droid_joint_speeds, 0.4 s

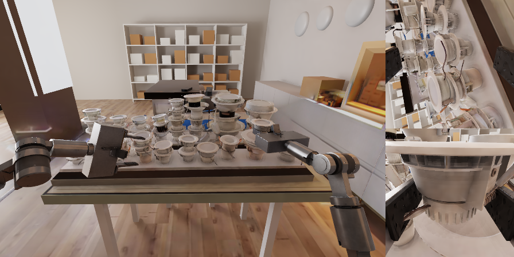R joints 148 -79 -94 -83 23 56 -5, 792 -300 169, 98 20 -9, 20 -98 0, 57. L joints -145 -55 148 -117 -34 54 55, 662 215 144, 70 -58 -43, -33 27 -91, 94. Torso joints 57. Base. Camera 47 3 487, 93 0 -38, 0 -100 -1

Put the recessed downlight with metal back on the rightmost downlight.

[-0.12, 0.21, 0.24, -0.14, -0.10, 0.07, 0.01, 0.82, 0.00, 0.00, 0.00, 0.00, 0.00, 0.00, 0.00, 0.00, 0.000, 0.000, 0.000, 0.000]
